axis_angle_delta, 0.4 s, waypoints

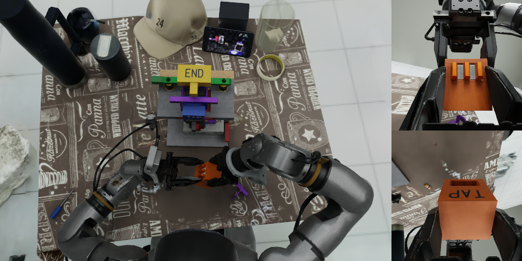R 198 -18 169, -15 59 -80, -96 9 25, 44. L 204 10 176, -1 -96 28, -96 9 26, 37. Camera 103 1 873, 27 2 -96, 1 -100 -2

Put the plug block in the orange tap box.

right position: 0.2 0.0 -0.1; rotation: 0.34 -0.91 -0.24 0.7; gripper: 0.0
left position: -0.1 1.8 -0.5; rotation: -0.13 -0.51 -0.85 0.4; gripper: 3.7
